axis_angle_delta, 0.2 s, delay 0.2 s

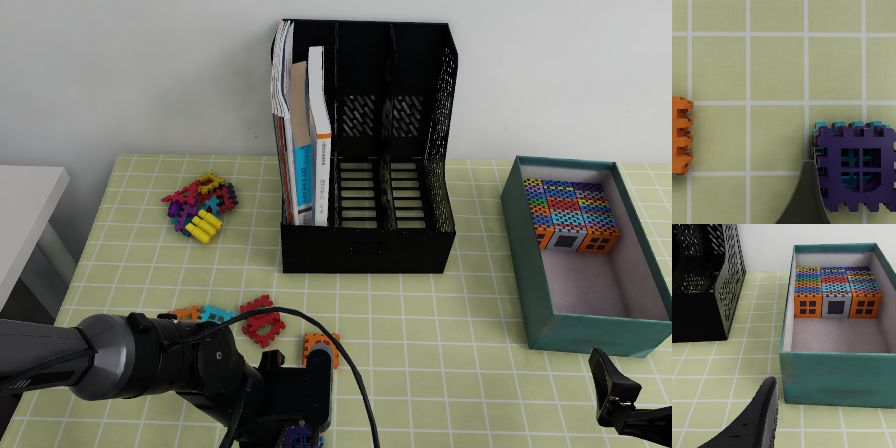R 169 -293 151, 93 3 -36, 1 -100 -5, 100. L 124 74 36, -3 -37 -93, -100 2 2, 50. Camera -55 34 629, 65 -1 -76, 1 -100 1

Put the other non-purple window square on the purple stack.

right position: 0.0 0.0 0.0; rotation: -0.88 -0.46 -0.11 0.1
left position: 1.9 1.2 3.7; rotation: 0.94 -0.01 -0.34 3.6; gripper: 5.6
